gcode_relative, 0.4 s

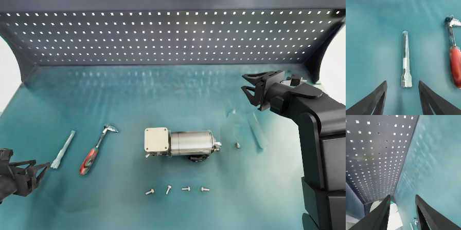R 549 -205 213, 80 43 -42, -37 -20 -91, 38. L 333 460 68, 71 -11 -69, -17 -99 -2, 48. Base. Camera 217 26 578, 51 0 -86, -1 -100 0

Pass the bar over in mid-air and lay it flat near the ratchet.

T1 G91 G1 X0.0 Y0.0 Z0.0 A0.0 B0.0 C0.0 S39.7
T2 G91 G1 X-2.7 Y-3.6 Z14.1 A-0.3 B0.0 C-0.3 S48.3
